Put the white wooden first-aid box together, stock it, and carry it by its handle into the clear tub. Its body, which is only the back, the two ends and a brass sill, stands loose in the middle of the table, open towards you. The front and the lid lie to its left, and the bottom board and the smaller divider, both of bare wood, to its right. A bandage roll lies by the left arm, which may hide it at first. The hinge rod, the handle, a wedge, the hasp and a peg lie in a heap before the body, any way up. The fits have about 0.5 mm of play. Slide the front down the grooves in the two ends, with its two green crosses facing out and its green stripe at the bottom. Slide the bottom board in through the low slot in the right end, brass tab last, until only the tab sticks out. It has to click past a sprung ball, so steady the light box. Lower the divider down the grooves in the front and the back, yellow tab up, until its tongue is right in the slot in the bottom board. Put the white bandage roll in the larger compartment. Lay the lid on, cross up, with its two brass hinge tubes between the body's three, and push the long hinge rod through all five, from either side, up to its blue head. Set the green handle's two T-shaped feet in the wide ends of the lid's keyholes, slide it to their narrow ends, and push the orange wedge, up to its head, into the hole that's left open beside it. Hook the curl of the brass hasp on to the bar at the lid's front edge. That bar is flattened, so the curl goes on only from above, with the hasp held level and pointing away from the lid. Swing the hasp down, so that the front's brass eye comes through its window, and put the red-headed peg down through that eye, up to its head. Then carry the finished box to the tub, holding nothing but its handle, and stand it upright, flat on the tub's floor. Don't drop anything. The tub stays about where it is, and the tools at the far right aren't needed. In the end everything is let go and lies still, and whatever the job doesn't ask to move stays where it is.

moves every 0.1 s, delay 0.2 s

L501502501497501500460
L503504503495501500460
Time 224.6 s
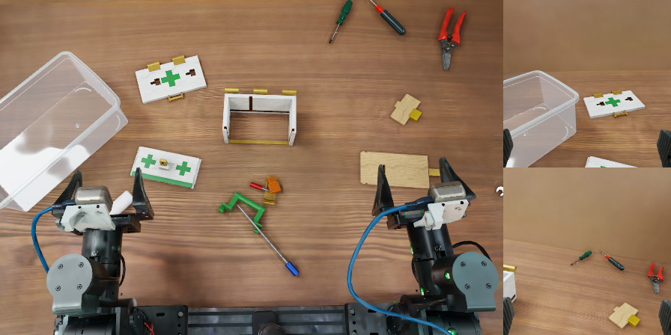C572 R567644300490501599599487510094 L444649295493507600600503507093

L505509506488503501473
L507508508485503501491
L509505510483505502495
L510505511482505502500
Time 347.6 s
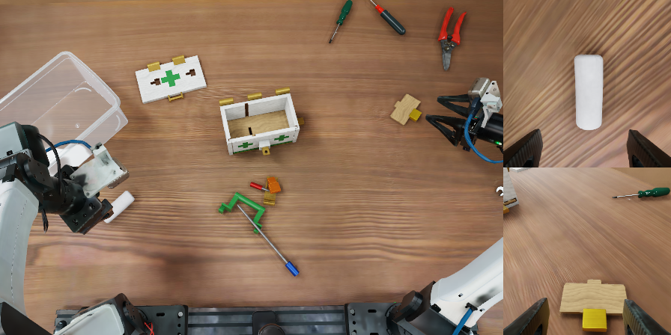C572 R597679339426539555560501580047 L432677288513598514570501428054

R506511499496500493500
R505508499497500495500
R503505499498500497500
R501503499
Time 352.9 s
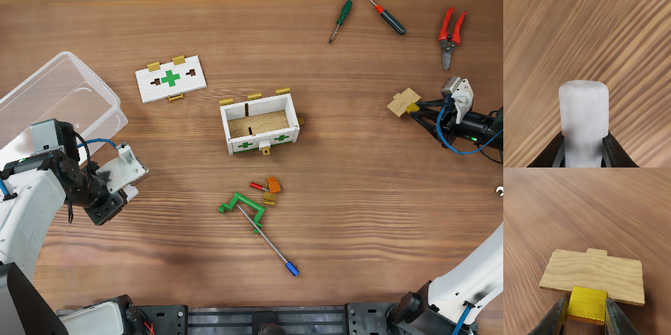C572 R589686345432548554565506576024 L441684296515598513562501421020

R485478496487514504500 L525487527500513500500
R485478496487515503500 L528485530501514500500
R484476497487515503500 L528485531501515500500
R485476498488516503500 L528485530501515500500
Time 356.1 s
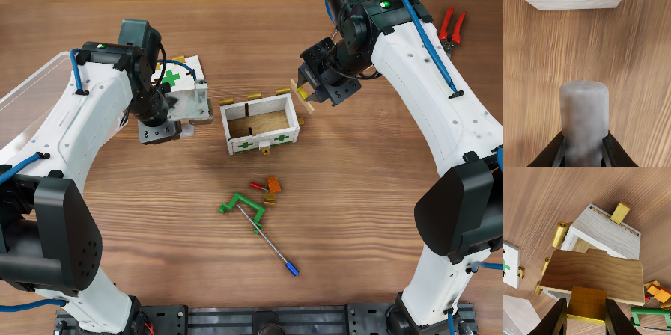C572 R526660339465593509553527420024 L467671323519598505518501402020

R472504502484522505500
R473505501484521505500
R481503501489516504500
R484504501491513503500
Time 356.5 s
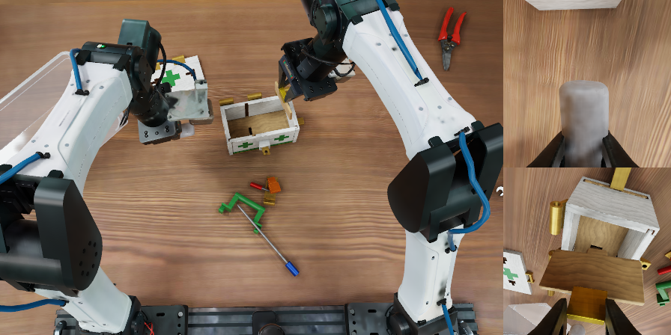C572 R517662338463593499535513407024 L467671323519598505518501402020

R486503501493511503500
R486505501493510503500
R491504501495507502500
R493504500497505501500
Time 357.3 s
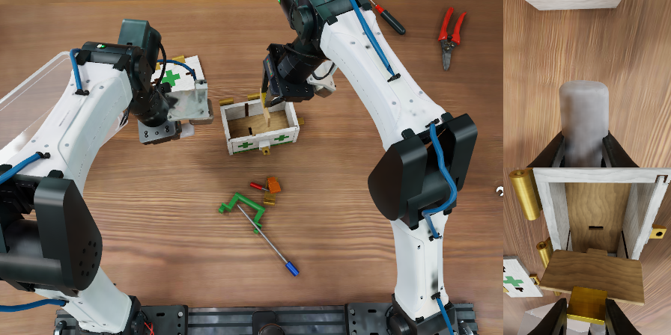C572 R510665337459591494520502402024 L467671323519598505518501402020

R497510498
R498509497
R498505497
R499503498
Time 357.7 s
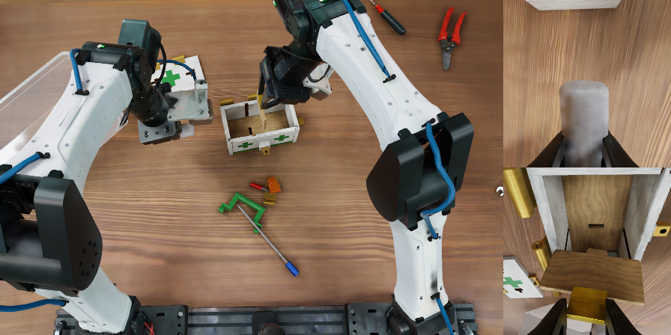C572 R509667336459591493519501402024 L467671323519598505518501402020

R500502498
R500502498
R500503498
R500502498
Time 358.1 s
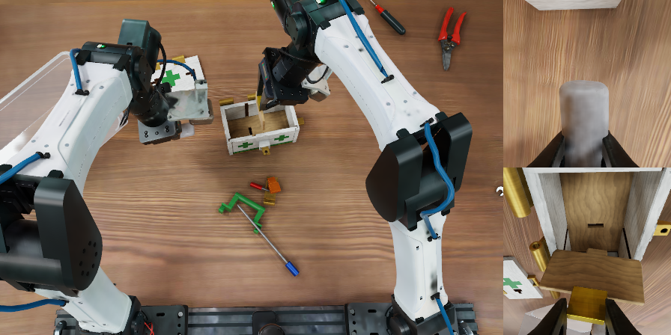C572 R509667336459591493519501402024 L467671323519598505518501402020

R500502498
R500502499
R500502499
R500502499
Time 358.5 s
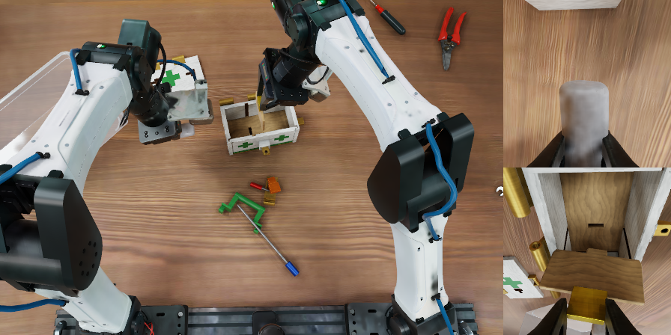C572 R509667336459591494519502402024 L467671323519598505518501402020

R500502499
R500502499
R500502499
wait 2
R501501500
R501499500
R500495500
R500490499
R498484500505499501500
R498478504510500503500
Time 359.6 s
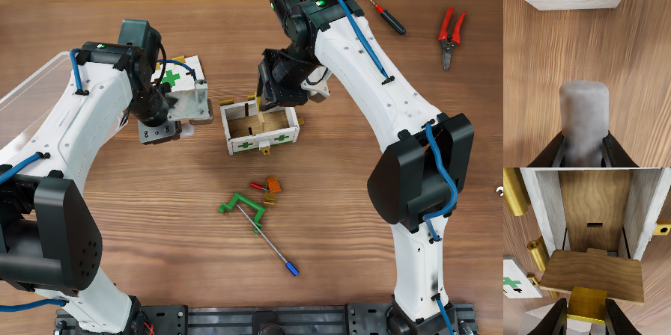C572 R508668335459591492520500402024 L467671323519598505518501402020

R498481503514500504500
R497479500516499504500
R498479499514500504500
R499484499509500502500
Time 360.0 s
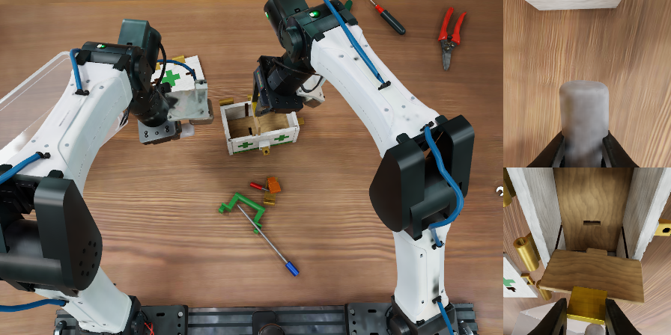C572 R506669334457590499521509403024 L467671323519598505518501402020

R501487502506501502500
R501488504505501501500
R500490503505501501500
R499492502504501501500
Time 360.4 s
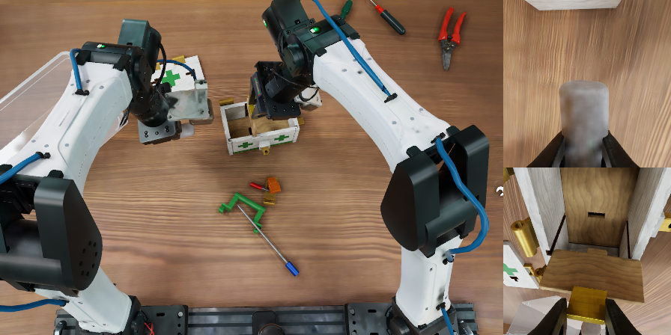C572 R505669333456590502522513403024 L467671323519598505518501402020

R499493502504501501500
R499494502
R500494502
R500494502
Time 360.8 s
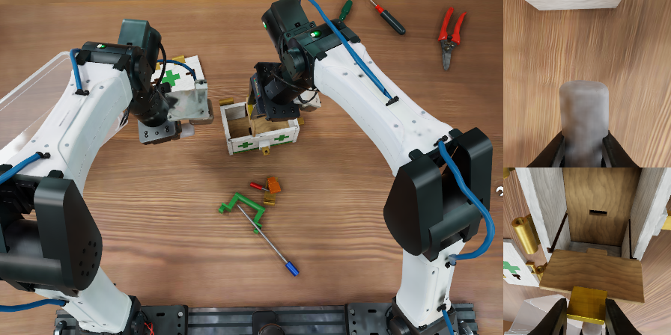C572 R504668333455589504521515403024 L467671323519598505518501402020

R500494502
R501494502
R500494502
R501494502
R501494503
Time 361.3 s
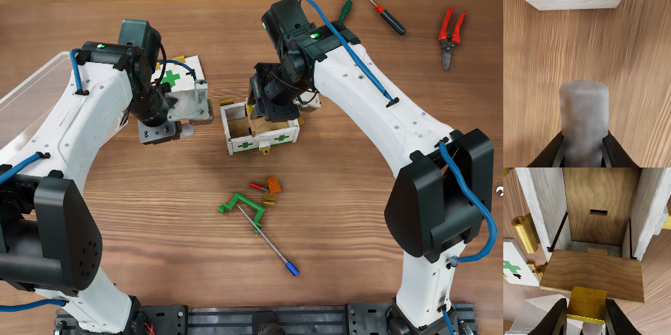C572 R504668332455589505521516403024 L467671323519598505518501402020

R501494503
R501494502
R501494502
R501494502
R501495502
R500495502
R500495502
R500495502
R500496502
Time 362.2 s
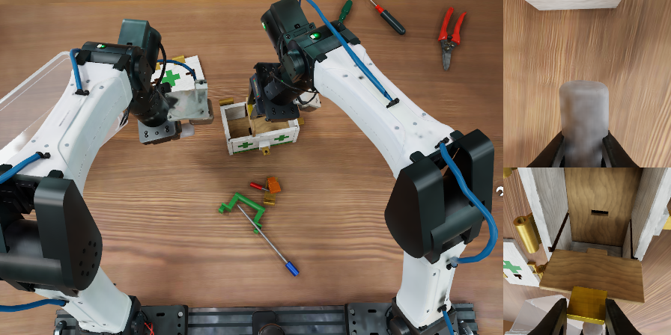C572 R504668333456589506521516404024 L467671323519598505518501402020

R500497502
R500497501
R500497501
R499498501
R499498501
hold
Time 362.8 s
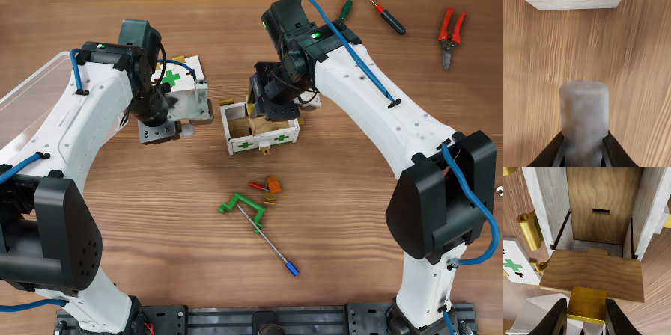C572 R504667333455589506521517404024 L467671323519598505518501402020

hold
hold
hold
hold
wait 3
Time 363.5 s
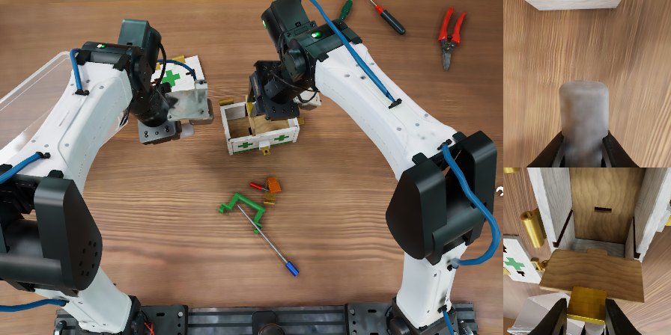C572 R504667333455589507521518404024 L467671323519598505518501402020

R501502500
R500502500
R500503500499500499500
R500504500
R501506500
R501509499497500499500
R501511498497500498500
R501513499496500498500
R501515499496500498500
R501516499496500498500
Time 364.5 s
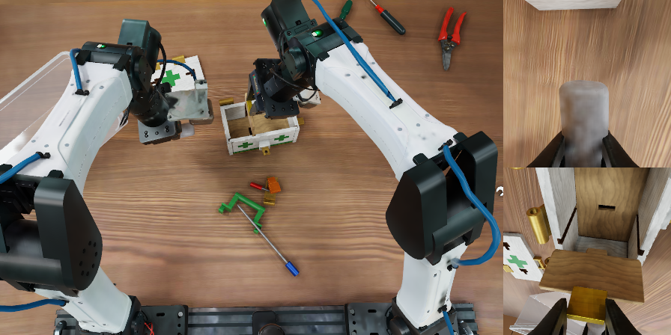C572 R504666334455589508521519404024 L467671323519598505518501402020

R501519498495500498500
R501519498495500498500
R501519498495500497500
R501519498495500497500
R501519498495500497500
R501517498496500498500
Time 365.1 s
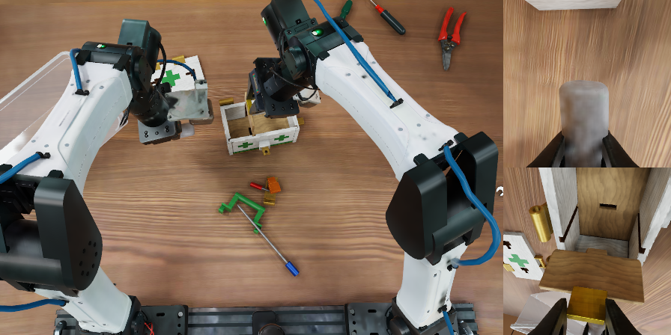C572 R504666334455589507521519404024 L467671323519598505518501402020

R501511498
R501505498
R501504498
R501505497
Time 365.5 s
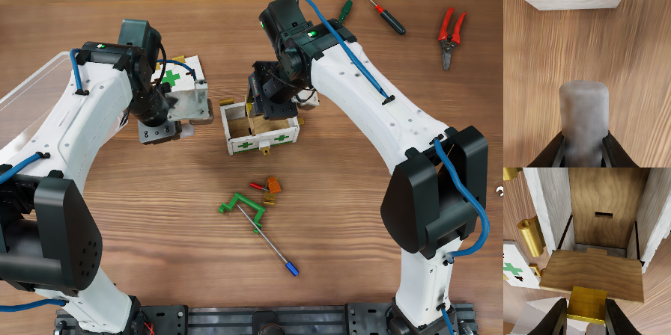C572 R504669334456590505521516404024 L467671323519598505518501402020

R501504498
R501504498
R501504498
R501504498
R501504498
R501504498
R501504498
R501503498
R501501499
R502499500500500500500
R503496502
R502496502501500501500
R502495502
R502495501
R502494502
R501494501
R500493499
R500493499
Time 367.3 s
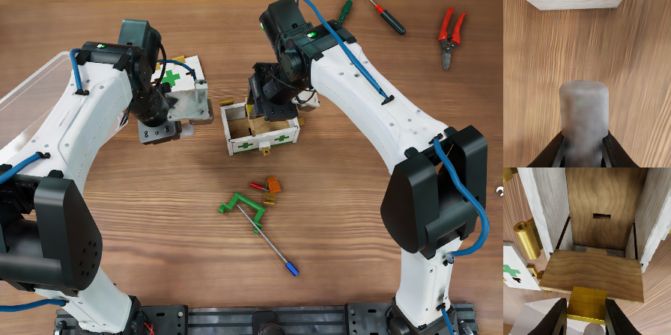C572 R504670333456590504521515403024 L467671323519598505518501402020

R500492500
R499490501
R499489501
R499489502
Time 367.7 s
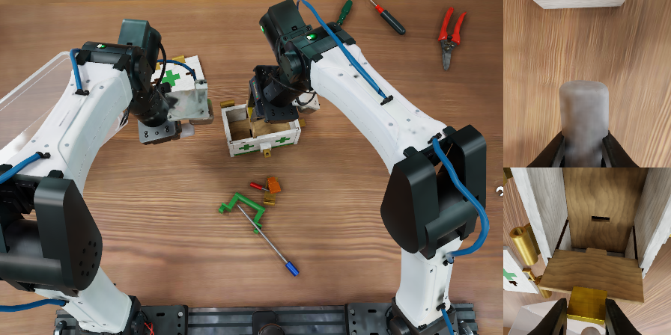C572 R504671333457590503521514403024 L467671323519598505518501402020

R499490502
R499491502
R499492502502500501500
R499494502
R498495502
R498496502501500500500
R498497503
R499497503
R498497503
R498498503
R498498503
R498497503
R498497503
R498497503
R498497503
R498497503
R499498503
R499499502
R499500502
R499500502
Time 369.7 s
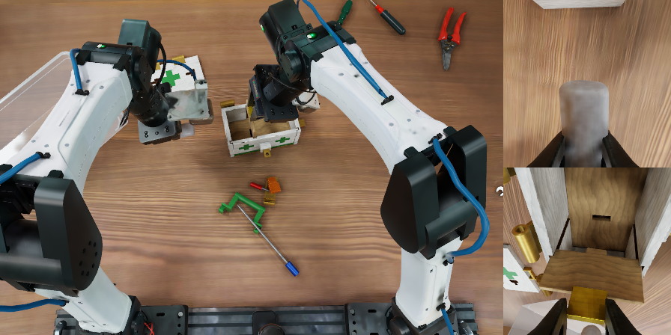C572 R504670333457590504521514403024 L467671323519598505518501402020

R499500502
hold
hold
hold
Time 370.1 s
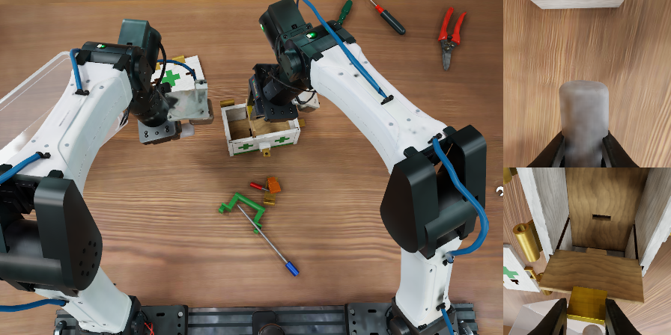C572 R504670333457590504521514403024 L467671323519598505518501402020

R500501500500500500509
hold
R500502499
R500504499
R501505498501501500500
R502506498
R503508494
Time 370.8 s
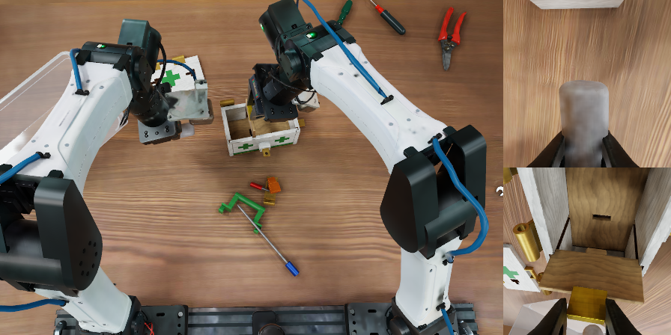C572 R504670334456590505521516403024 L467671323519598505518501402020

R504508492
R505509492
R505509493
R504510492
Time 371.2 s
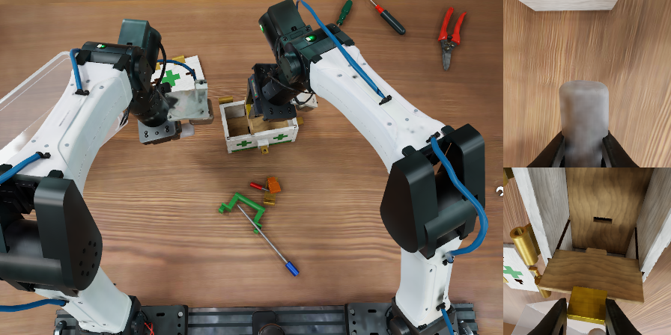C572 R503672334455589506520517404024 L467671323519598505518501402020

R504511492
R505514493
R505515493
R505517492
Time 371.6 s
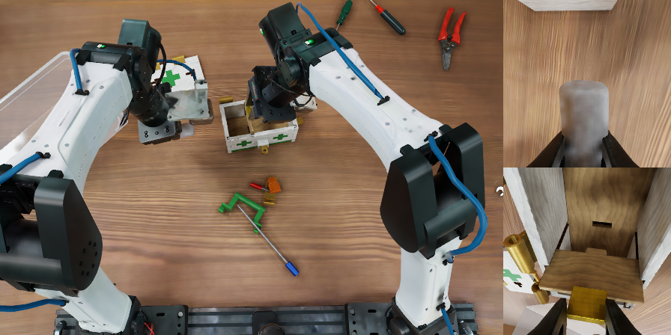C572 R503674334455589507520517404024 L467671323519598505518501402020

R504519492
R505520492497500498500
R505520492497500498500
R505519492497500498500
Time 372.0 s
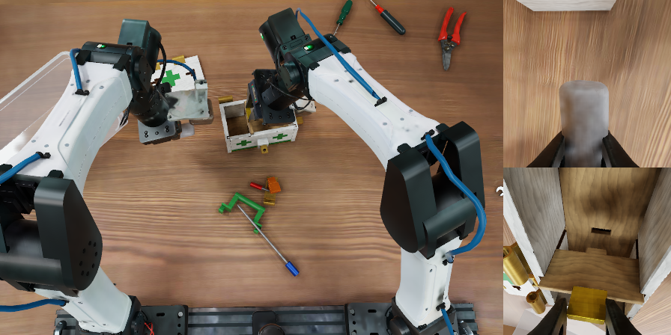C572 R503676335455589507520518404024 L467671323519598505518501402020

R505521492497500498500
R505523492497500497500
R505524491496500497500
R506525491496500497500
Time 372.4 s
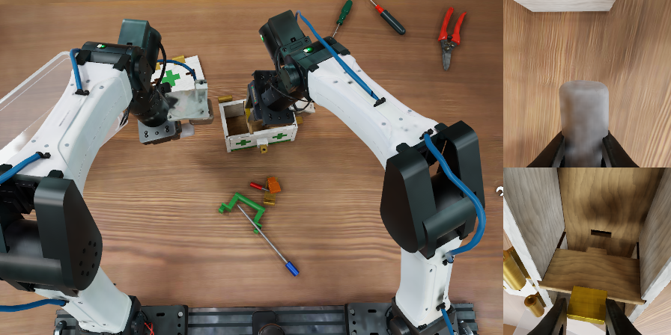C572 R503677335454588508520519404024 L467671323519598505518501402020

R506526491496500496500
R507526491496500496500
R507524491496500496500
R507524491495500496500
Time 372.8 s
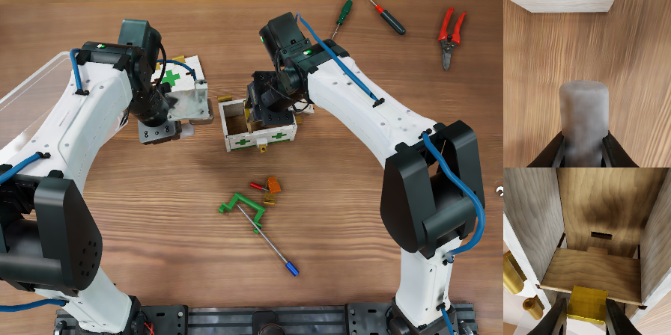C572 R503678335453588508520520404024 L467671323519598505518501402020

R507523491495500496500
R507523491495500496500
R507522491496500496500
R506514491496500497500
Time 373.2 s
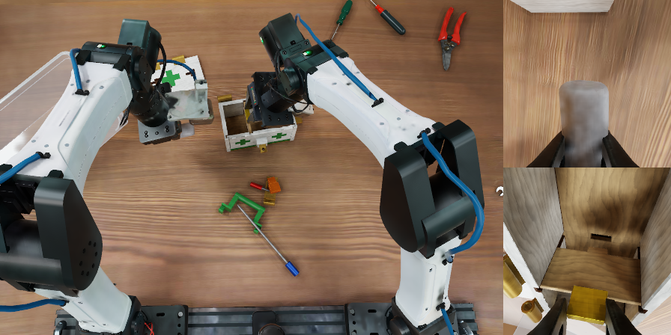C572 R503680335454588508520519404024 L467671323519598505518501402020

R505506493498500498500
R504503494
R504503495
R504503495
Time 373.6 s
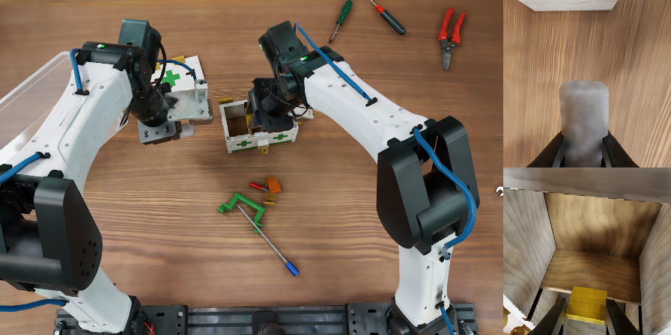C572 R503683334455589507520517404024 L467671323519598505518501402020

R503502495
R503503495
R503503495
R503502496
R504503495
R503503496
R503503496
R503502496
R503502496
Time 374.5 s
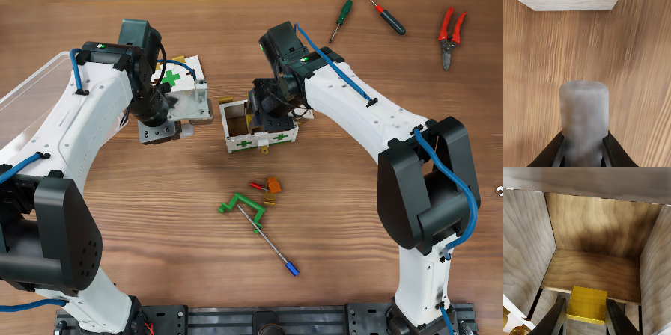C572 R503683334455589507520518404024 L467671323519598505518501402020

R503502497
R502502497
R503501499
R504500501499501499500
R503500502
R501499501
R501499501500500500514
R501499501500500500513
R499498503500500501507
R497495505
R497495505
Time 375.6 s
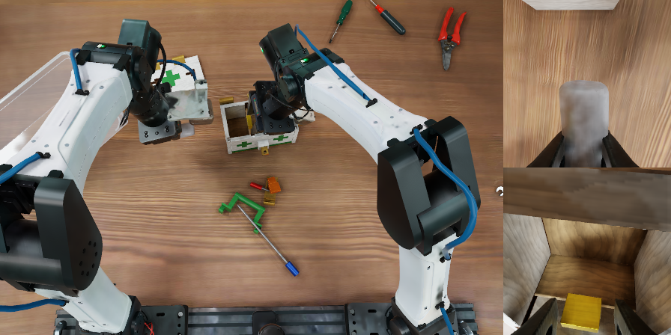C572 R504684333456590506520516403036 L467671323519598505518501402020

R497495506
R497493506
R497492506
R497489507
R497486507
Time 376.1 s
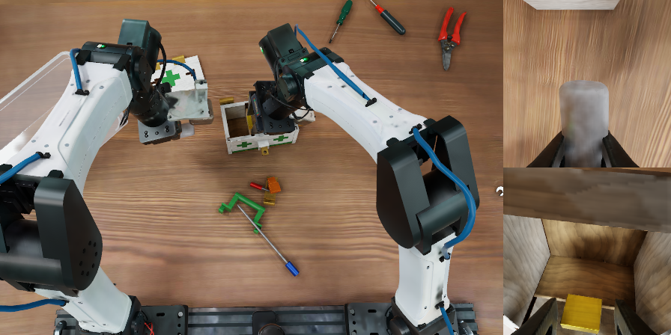C572 R504684333457590505520515403036 L467671323519598505518501402020

R496482508503500502500
R496479509504500502500
R496472509504500503500
R495465509505500503500
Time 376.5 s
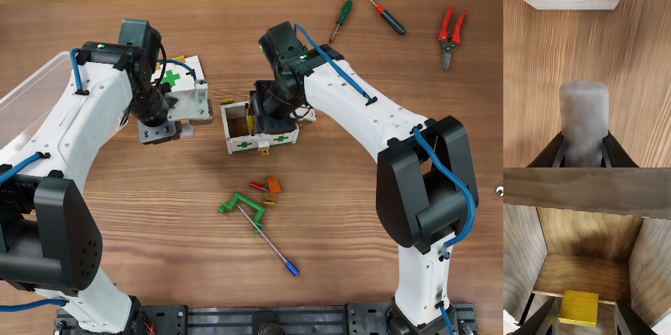C572 R505683332458591503520513403036 L467671323519598505518501402020

R495463505507496503500
R495462499509492502500
R497465489511485501500
R499464484514479501500
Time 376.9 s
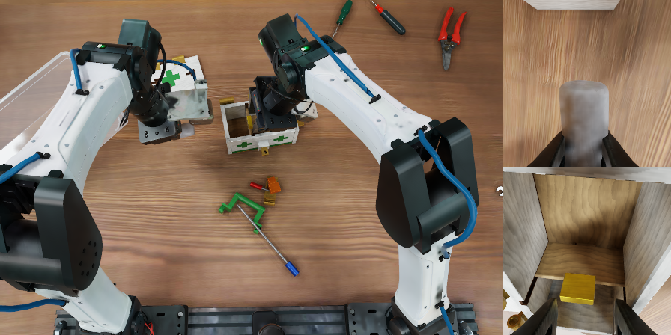C572 R506680331460592500523510403036 L467671323519598505518501402020

R501468476515475501500
R502475472515473499500
R503481470515472498500
R504483470515472498500
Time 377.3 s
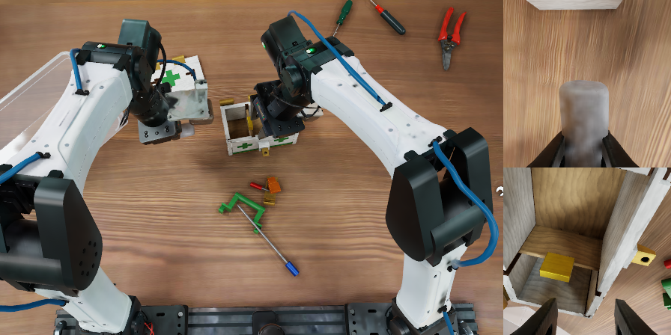C572 R507675324461592498542516411036 L467671323519598505518501402020

R504484471515472498500
R504484472515471498500
R505485472515471498500
R505487472515471498500
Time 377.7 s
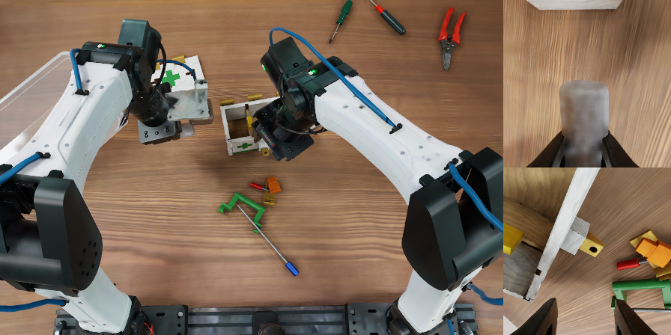C572 R510675313466594495565520427036 L467671323519598505518501402020

R505488472515472498500 L507497502
R505489472515472499500 L514494504
R504489476514474499500 L528489508
R502489480514476500500 L537487511
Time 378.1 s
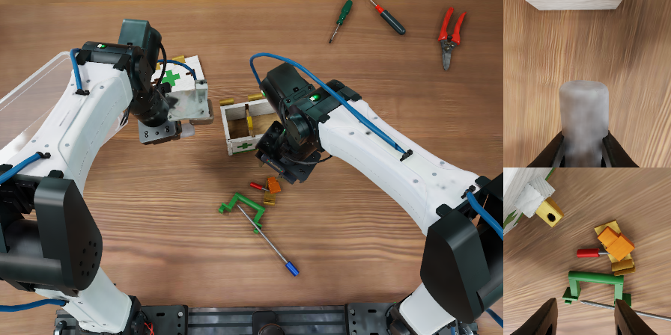C572 R513676302472596493584520449036 L468671323519598505518501402020

R501490485513479501500 L536489512
R501491486512481501500 L536492512500496499500
R501491486512481501500 L537494513500496499500
R500491485512481501500 L540494513500496500500
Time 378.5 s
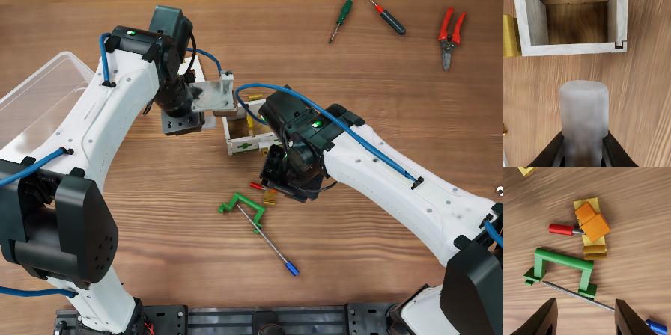C572 R515677294476597493593521470036 L481667326520598505516502401020

R498490491511486502500 L528496509500496500500
R498491492511486502500 L528498509500496500500
R499493490511485501500 L531500511499496500500
R500494485511483501500 L540502513500497500500
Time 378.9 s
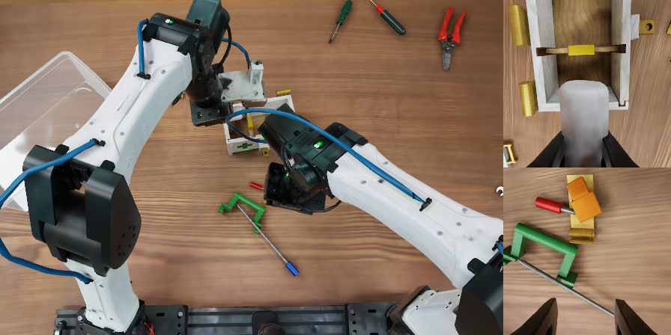C572 R517677289479598495597520486036 L492665329520598505517501401020

R498492491509487502500 L529503508
R499492491510487502500 L528505507499497501500
R500494487510484501500 L530506511500497501500
R500495485510483501500 L533508513
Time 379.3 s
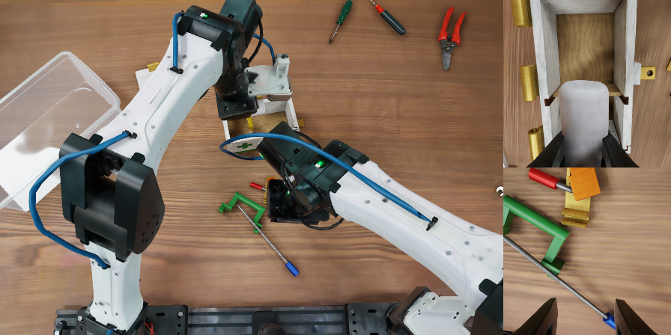C572 R518678284482598496598518500036 L502666332520598504517500401020

R501496483511480501500 L530513508
R502499479512478501500 L523514507
R503500475513475500500 L513512506500497500500
R503501475513474500500 L506510503
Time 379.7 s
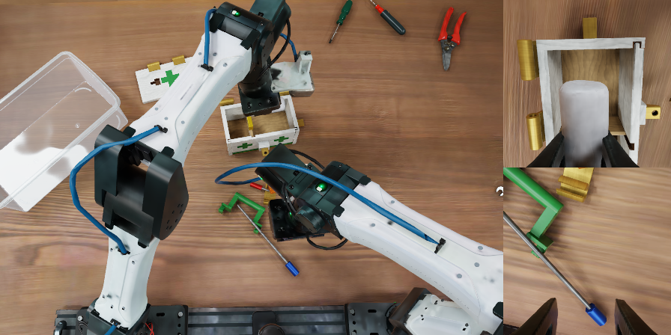C572 R520680276486599498597514521036 L513669335521598505517501401020

R503501477513475500500 L502505503
R502501481512477500500 L501504502
R500499487510482501500 L501504500
R499499491509485502500 L501504500
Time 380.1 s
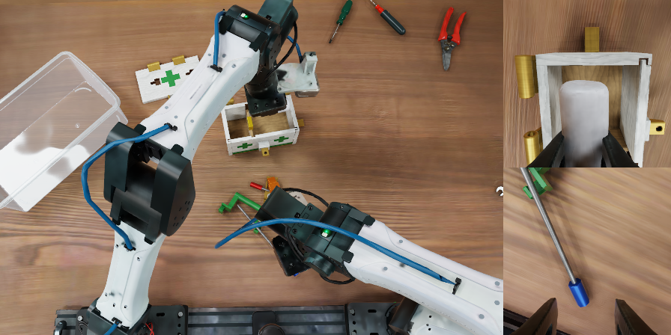C572 R523683265490600503588507547036 L514671336521598505518501402020

R498499492509488503500 L501504500
R497499493508489503500 L501504500
R496497494507491504500 L501504500
R496497496506492504500 L500504499
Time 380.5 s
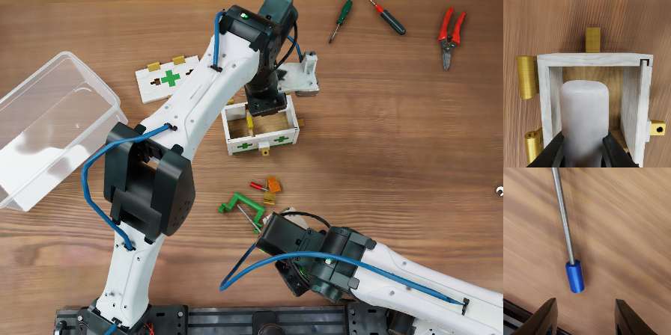C572 R525685261493600506580502559036 L514671336521598506519501402020

R495496498505494505500 L500504499
R495496498505494505500 L500504499
R494497497505494504500 L500504499
R494497496505494504500 L499503499
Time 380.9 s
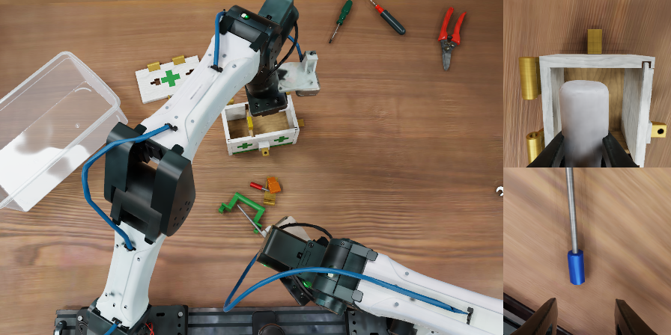C572 R526686259493599508576500564036 L514671336521598506520502402020

R494496498505495505500 L499502499
R494495500504497505500
R493494502504498506500
R493495502504499505500
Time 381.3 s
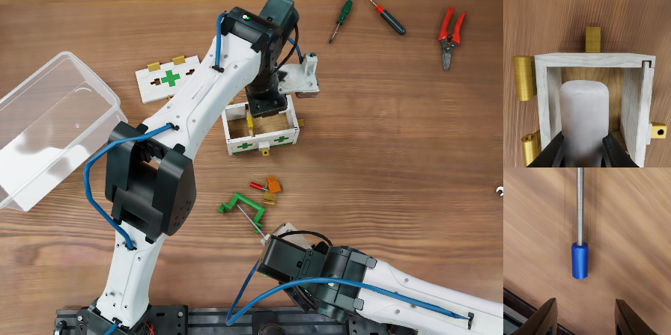C572 R526686257494599509573499568036 L514672336520598505520501402020

R492495502504499506500
R492495502503499506500
R495495502502500504500
R498497501
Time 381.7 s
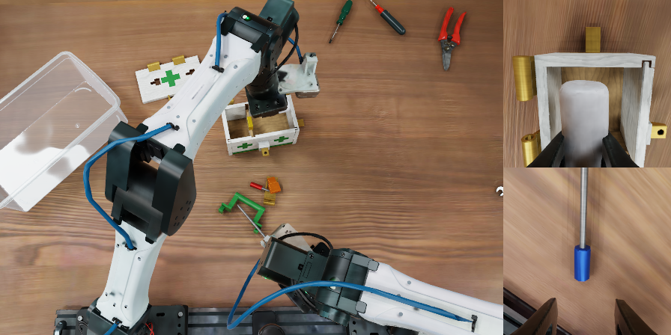C572 R525685257490599511573500569036 L514672336520598505520501402020

R498499501
hold
hold
hold
